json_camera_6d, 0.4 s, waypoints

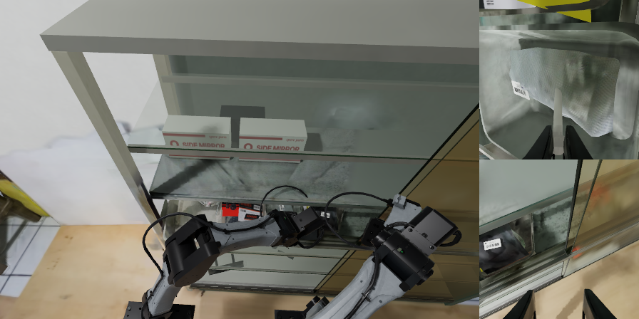R 363 182 627, 32 1 95, 88 35 -31, 32. L 161 223 856, 15 7 99, -1 100 -7, 9. Camera 877, 1 -66 -75
{"right": {"position": [0.363, 0.182, 0.627], "rotation": [0.337, -0.936, -0.101, 0.884, 0.352, -0.307], "gripper": 0.032}, "left": {"position": [0.161, 0.223, 0.856], "rotation": [0.989, 0.002, -0.149, -0.013, 0.997, -0.074], "gripper": 0.009}}

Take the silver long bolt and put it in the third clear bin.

{"right": {"position": [0.357, 0.184, 0.626], "rotation": [0.341, -0.935, -0.097, 0.887, 0.354, -0.296], "gripper": 0.032}, "left": {"position": [0.156, 0.224, 0.864], "rotation": [0.992, 0.031, -0.118, -0.041, 0.996, -0.081], "gripper": 0.003}}
